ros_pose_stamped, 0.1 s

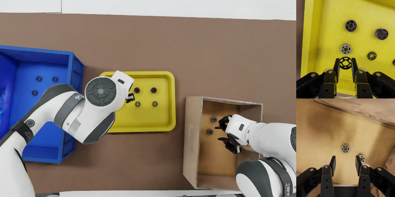R 377 -318 97, -4 15 -99, 97 23 -1, 43. L 500 88 87, -2 -1 -100, 26 -96 0, 24. Camera 457 2 862, 8 -4 -100, 0 -100 4
right_pose: {position: {x: 0.3770, y: -0.3181, z: 0.0971}, orientation: {x: -0.620, y: -0.781, z: -0.048, w: 0.065}}
right_gripper: {position: 0.0434}
left_pose: {position: {x: 0.4996, y: 0.0883, z: 0.0870}, orientation: {x: 0.991, y: 0.133, z: -0.012, w: 0.002}}
left_gripper: {position: 0.0235}

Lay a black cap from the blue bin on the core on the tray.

right_pose: {position: {x: 0.3750, y: -0.3165, z: 0.0783}, orientation: {x: -0.630, y: -0.771, z: -0.061, w: 0.075}}
right_gripper: {position: 0.0429}
left_pose: {position: {x: 0.4994, y: 0.0893, z: 0.0841}, orientation: {x: 0.991, y: 0.131, z: -0.002, w: 0.000}}
left_gripper: {position: 0.0000}
